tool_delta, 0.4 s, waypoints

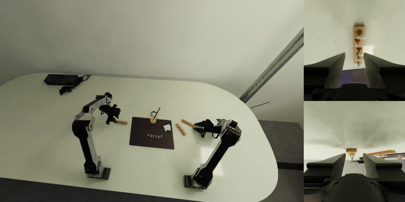R 369 886 457, -75 52 41, -50 -2 -87, 38. L -253 845 487, 25 97 -4, 15 0 99, 36. Camera 905, 2 78 63, 100 -3 0

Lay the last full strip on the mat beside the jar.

R479496467503501499501 L528509495500499499501
